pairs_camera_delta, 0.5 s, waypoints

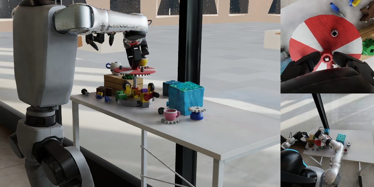R -21 -104 1472, -1 96 28, -28 -27 92, 23, tips -25 64 124, -24 93 117, -53 38 50. L -137 -182 1521, 35 89 -30, 93 -31 17, 45, tips 23 55 123, 26 107 126, 50 39 48. Camera 372, 1 -97 -22

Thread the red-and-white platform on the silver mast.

R: position x=+0 y=+16 z=+4 rotation rx=-0.4 ry=-0.1 rz=-0.3 grip=-23 thumb thumb_x=+0 thumb_y=+0 thumb_z=+0 index index_x=+0 index_y=+0 index_z=+0 middle middle_x=+0 middle_y=+0 middle_z=+0 | L: position x=+0 y=+0 z=+0 rotation rx=+0.0 ry=+0.0 rz=+0.1 grip=+7 thumb thumb_x=+0 thumb_y=+1 thumb_z=+0 index index_x=+0 index_y=-1 index_z=+0
